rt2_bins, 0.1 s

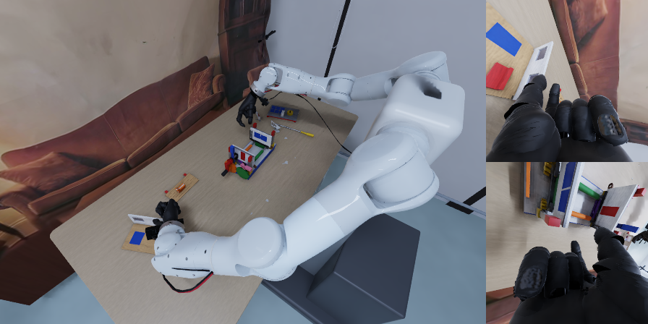R 560 -106 156, -43 74 -52, -75 2 66, 43, tips 1 -124 193, 2 -174 196, -6 -136 119, 4 -135 105, 26 -135 103. L 573 477 85, 64 32 -70, 46 -89 1, 23, tips 18 137 190, 19 170 187, -2 143 106, 14 142 90, 40 133 86. Camera 75 610 843, 39 -54 -75, -81 -59 0

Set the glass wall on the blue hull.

0 128 128 128 128 128 129 127 128 128 128 128 128 128 128 128 128 128 128 128 128 128 128 128 129 125 128 128 128 197 128 128 128 128 128 128 128 128 128 128 128 128 128 128 128
